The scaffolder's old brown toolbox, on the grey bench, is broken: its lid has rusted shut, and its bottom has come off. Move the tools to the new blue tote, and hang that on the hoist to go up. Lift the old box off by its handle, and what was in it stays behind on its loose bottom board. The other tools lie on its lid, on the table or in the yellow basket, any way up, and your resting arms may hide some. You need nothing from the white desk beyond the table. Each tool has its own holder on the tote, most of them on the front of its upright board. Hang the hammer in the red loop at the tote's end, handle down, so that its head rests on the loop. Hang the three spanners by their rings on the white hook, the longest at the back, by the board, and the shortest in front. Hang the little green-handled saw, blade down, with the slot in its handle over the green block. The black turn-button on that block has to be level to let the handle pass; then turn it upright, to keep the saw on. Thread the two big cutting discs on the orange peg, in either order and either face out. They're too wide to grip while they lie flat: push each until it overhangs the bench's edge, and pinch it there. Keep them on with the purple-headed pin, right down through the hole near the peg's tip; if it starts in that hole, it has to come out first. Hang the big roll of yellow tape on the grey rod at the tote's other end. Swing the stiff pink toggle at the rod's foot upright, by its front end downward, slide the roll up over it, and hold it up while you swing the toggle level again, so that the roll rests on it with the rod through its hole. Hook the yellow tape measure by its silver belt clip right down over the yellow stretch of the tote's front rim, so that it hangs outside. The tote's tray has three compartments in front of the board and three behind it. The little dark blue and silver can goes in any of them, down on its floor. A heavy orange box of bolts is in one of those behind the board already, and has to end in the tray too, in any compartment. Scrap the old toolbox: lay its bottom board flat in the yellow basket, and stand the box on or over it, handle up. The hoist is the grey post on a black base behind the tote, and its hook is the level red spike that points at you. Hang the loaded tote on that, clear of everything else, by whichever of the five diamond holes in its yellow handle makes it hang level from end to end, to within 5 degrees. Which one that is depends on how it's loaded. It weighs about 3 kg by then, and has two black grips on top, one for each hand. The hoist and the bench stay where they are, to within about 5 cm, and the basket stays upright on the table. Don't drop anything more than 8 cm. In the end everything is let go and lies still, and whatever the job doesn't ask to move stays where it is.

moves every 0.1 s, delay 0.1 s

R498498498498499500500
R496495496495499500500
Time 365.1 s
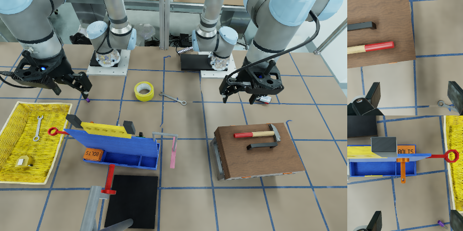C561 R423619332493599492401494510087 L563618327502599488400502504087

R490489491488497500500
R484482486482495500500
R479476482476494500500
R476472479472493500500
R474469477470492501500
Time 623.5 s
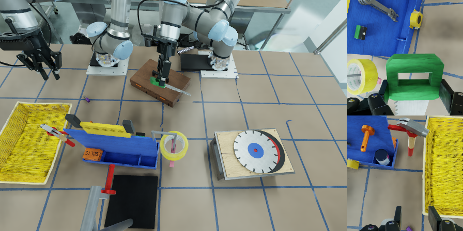C561 R391627358503594466400500491039 L494637363483581445481553583066

L480501452490482514490
L475502441487478518490
L472505434485474523490
L470508430483472527490
L470512429482470531490
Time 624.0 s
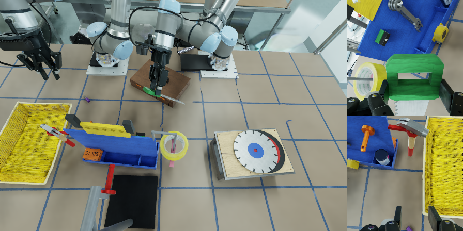C561 R391627358503594466400500491039 L488638348482572433458556571066

L472516432481469535490
L474520437481469538490
L478525444481471540490
L483528452482473541490
L488531461482475541490
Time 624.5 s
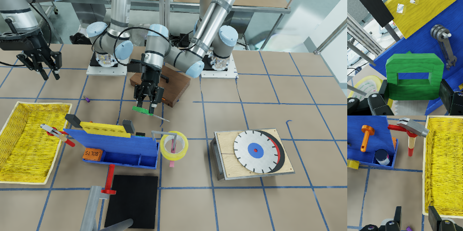C561 R391627358503594466400500491039 L479642328484551416421544542066

L493533469484478539490
L496532478485480537490
L499530485487484532490
L501526490489487527490
L502520494492491520490
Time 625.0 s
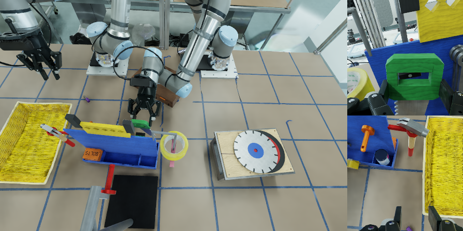C561 R391627358503594466400500491039 L477651319488531406402513517066

L501514497495494513490
L501509499497497507490
L500505500499499504490
L500503500
L500502500
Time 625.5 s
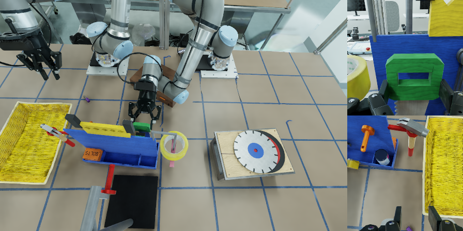C561 R391627358503594466400500491039 L477655318490525404401501510066

L499502500
L500502500
L500502500
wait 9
L500500499
L500500498
L500500497
L499500496501501501490
L499500496
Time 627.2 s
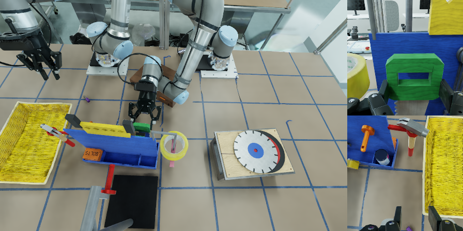C561 R391627358503594466400500491039 L477656318490525404401500510066

L499501496
L499500496501502501490
L499500496
L498499496501502501490
L499499497
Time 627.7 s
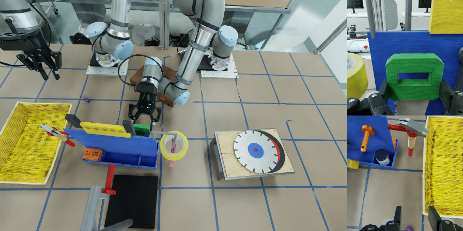C561 R391627358503594466400500491039 L477656317489526404401499512066

L499499497
L499498498
L499498499
L499498500
L499498500
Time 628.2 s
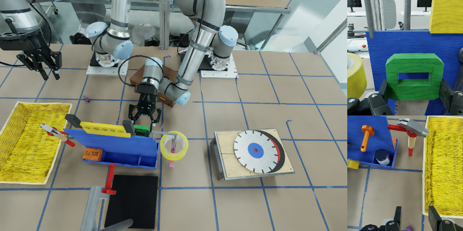C561 R391627358503594466400500491039 L477657316487526404401498513066

L499497500
L499497500
L499497500
L499497500
L499497500
L499498500
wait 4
L500500498
L500499496
L499499493
L500500490
L500500489
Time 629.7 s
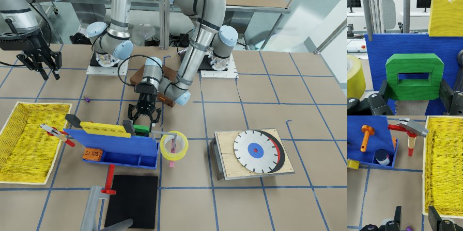C561 R391627358503594466400500491039 L477656315487526404401498513066

L500502488
L500503490
L500503491
L500503491
L500502491
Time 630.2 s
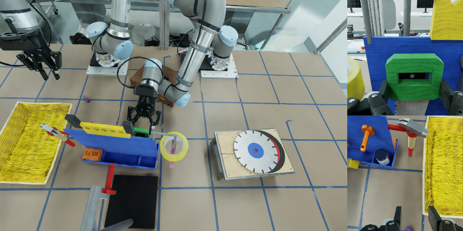C561 R391627358503594466400500491039 L476655312487526404401498513066

L499502492
L499502492
L499502493
L499502493
L500502495
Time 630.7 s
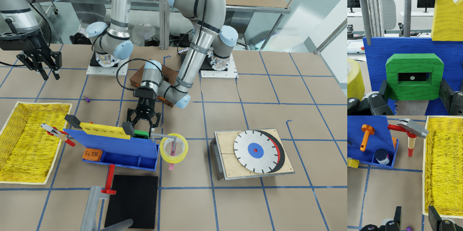C561 R391627358503594466400500491039 L476656310487526404401498513066

L500502495
L500502496
L500502495
L500501495
L500501495
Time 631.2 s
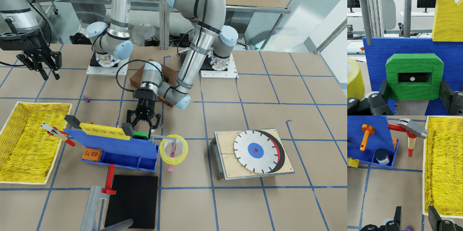C561 R391627358503594466400500491039 L476656309487526404401498513066

L500501495
L500502496
L500502496
L499502496
L499502495
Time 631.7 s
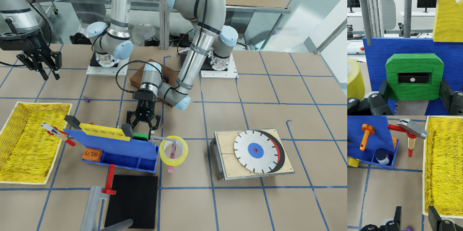C561 R391627358503594466400500491039 L476656307487526404401498513066

L499502495
L499502496
L500502497
L500502498
L500502499
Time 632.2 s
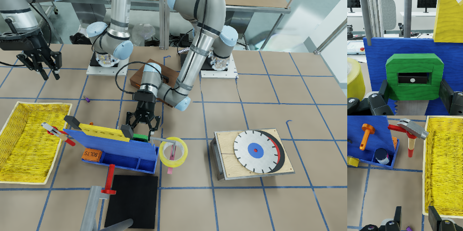C561 R391627358503594466400500491039 L476656306487526404401498513066

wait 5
L500502499
L500502499
L500502499
L501503500
L501503500
L502503500
L502503500
L502503500
L502503500
L501503500
L501503500
L501503500
L500502500
hold
hold
hold
hold
L500500500501504500490
L499500500501508500490
L499499498501508500490
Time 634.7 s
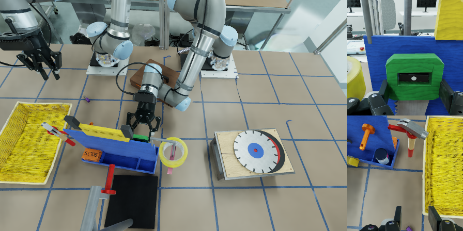C561 R391627358503594466400500491039 L476657306486526405401498514066

L499498496500506500490
L499498496500504500490
L499498495
L499498495
L499498495
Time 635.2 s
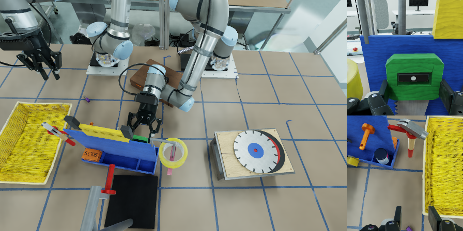C561 R391627358503594466400500491039 L476657305481527406402498519066

L499498495
L500499495
L499499495
L499500495
L499500495
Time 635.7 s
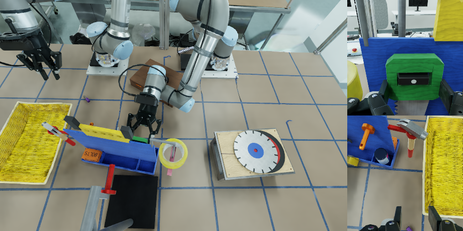C561 R391627358503594466400500491039 L476656304481527406402498520066

L499500496
L499500496
L499500496
L499499496
L499499495
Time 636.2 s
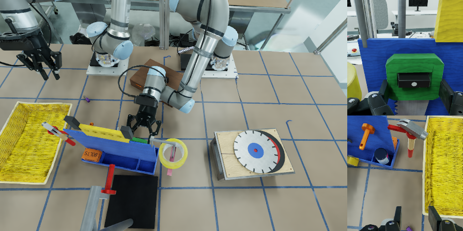C561 R391627358503594466400500491039 L475656303481527406402498520066

L499499496
L499499497
L500500498
hold
hold
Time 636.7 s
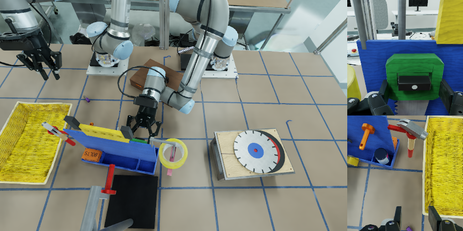C561 R391627358503594466400500491039 L475656302481527406402498520066

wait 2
L500499500500500500516
L500499500500500500516
L500499501500500500516
L500499501500500500516
L500498505500500500513
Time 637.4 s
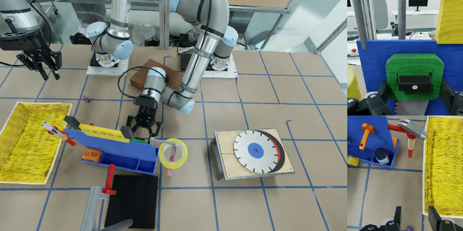C561 R391627358503594466400500491039 L475656301480527406402498520075

L501497508
L502496512
L502494514
L501493514
L501493513
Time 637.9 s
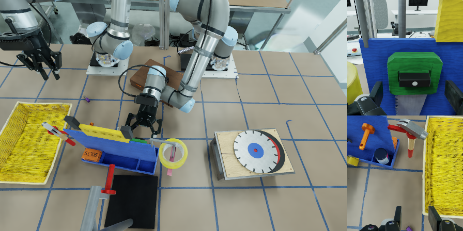C561 R391627358503594466400500491039 L476656303481527406402498520082

L501494512
L501494511
L501495510
L501495510
L501495509
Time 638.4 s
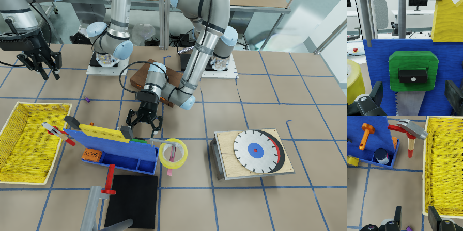C561 R391627358503594466400500491039 L476655307481527406402498520082

L501496508
L500496508
L500496507
L500496506
L500496506
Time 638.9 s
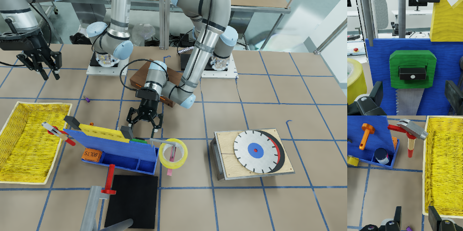C561 R391627358503594466400500491039 L477654309481527406402498520082

L500496506
L500497506
L500497506
L500497505
L500496505
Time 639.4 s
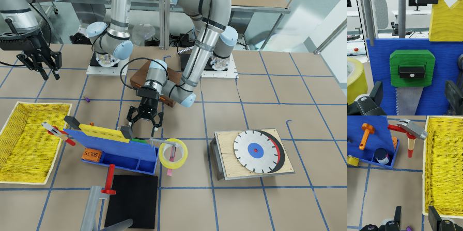C561 R391627358503594466400500491039 L477654310481527406402498520082

L500496505
L500496505
L500497506
L500497505
L500497504
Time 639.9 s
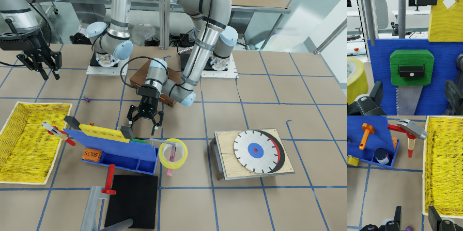C561 R391627358503594466400500491039 L477653311481527406402498520082

L500497503
L500498502
L500498501
hold
hold
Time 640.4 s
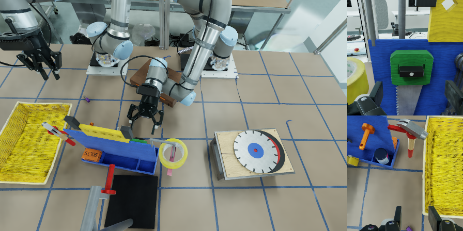C561 R391627358503594466400500491039 L477653312481527406402498520082

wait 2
L499498497502499498466
L499497494504498497466
L499497493504498496466
L498497491503498497490
L498498490502499498481
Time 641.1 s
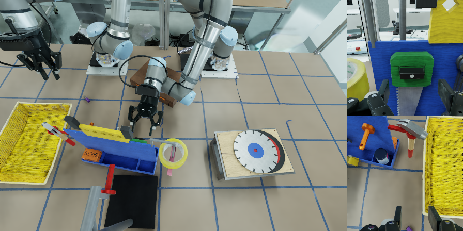C561 R391627358503594466400500491039 L477652311482530406402500519059

L498499491
L498499490
L499500490
L499501490
L500503492
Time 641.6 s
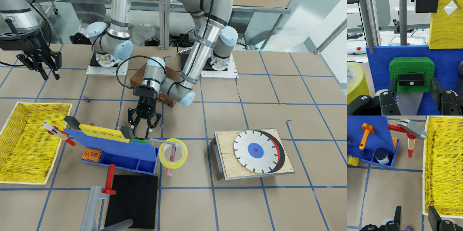C561 R391627358503594466400500491039 L476651308483531406402500518047

L500503492
L500503493
L499503493
L499502493
L499502493
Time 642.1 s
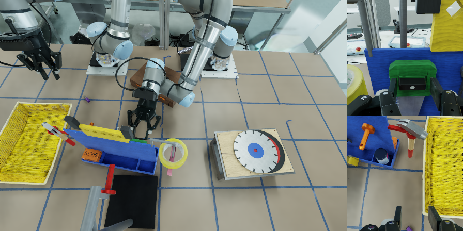C561 R391627358503594466400500491039 L476651306483531406402501518047

L500502495
L500502495
L500503495
L500503496
L500503497
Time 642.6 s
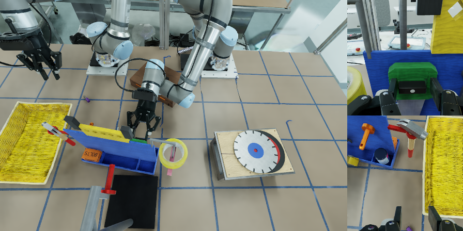C561 R391627358503594466400500491039 L476651305483531406402501518047

L500503499
L501502500
L501502502
L501502503
L501502504
L501501504
L501500504
L500499503
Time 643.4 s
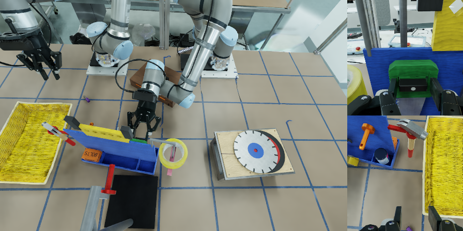C561 R391627358503594466400500491039 L476652305483531406402501518047

L500499503
L500499502500500500460
L500499501500500500460
L500499501500500500460
hold
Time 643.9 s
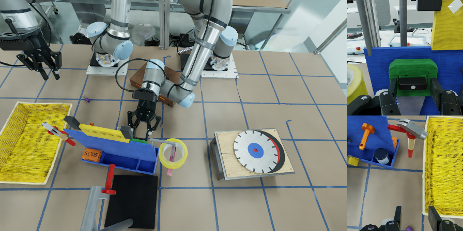C561 R391627358503594466400500491039 L476652306483531406402501518042

L499499501500500500463
L499499501500500500463
L499499501500500500463
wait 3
L500499501499500498490
L500499500499500495490
L500499500498500488490
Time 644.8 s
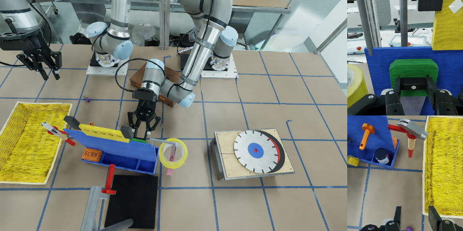C561 R391627358503594466400500491039 L476652306484531406402501518037

L500500500497500482490
L499499499496500476490
L500500499495500472490
L500500499495500469490
L500500499494500468490
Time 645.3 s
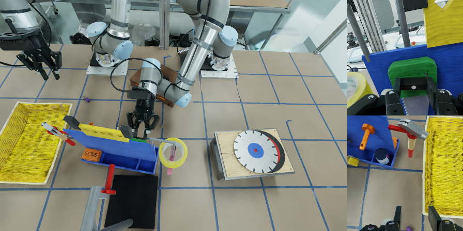C561 R391627358503594466400500491039 L476652306490531405404521517037

L500500499494500467490
L499500499494500467490
L499500499494500467490
L499500500494500467490
L500500500495500467490
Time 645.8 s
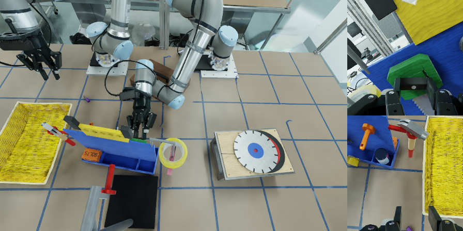C561 R391627358503594466400500491039 L476652306499526404416553515037

L500500500495500467490
L500500500495500467490
L500500499494500467490
L500500499494500467490
L500501499494500467490
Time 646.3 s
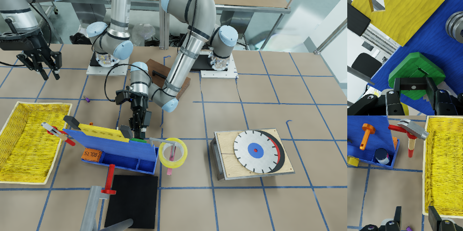C561 R391627358503594466400500491039 L476652306507519402440579511037

L500501500494500467490
L500501500494500467490
L500501500495500467490
L500501500495500467490
L500501500495500467490
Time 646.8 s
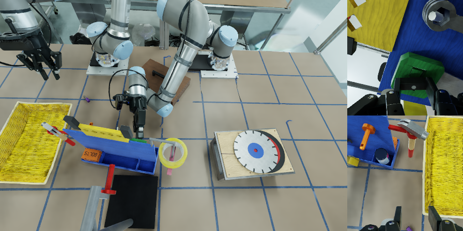C561 R391627358503594466400500491039 L476652306512510401470595506037

L500501500494500467490
L500501500496500475490
L500501500497500483490
L500501499498500490490
L500501499499500495490
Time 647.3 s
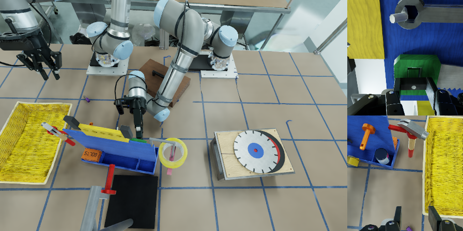C561 R391627358503594466400500491039 L476652306513501401499600501037

hold
L500501499500500499517
L500501499500500500517
L500501499500500500517
L500501499500500500517
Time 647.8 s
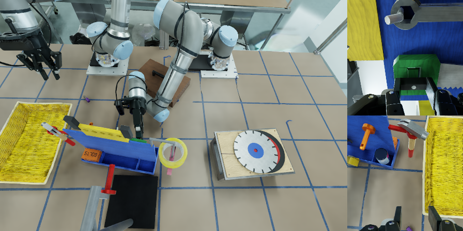C561 R391627358503594466400500491039 L476652306513500401502600500038

L500501500500500500514
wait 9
L500500500
L501499501
L503487515
L505475529
L505474528
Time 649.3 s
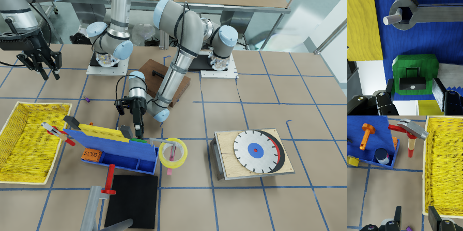C561 R391627358503594466400500491039 L476652307513500401502600500053

L503478523
L502485514
L500491508
L500495503
L499497501
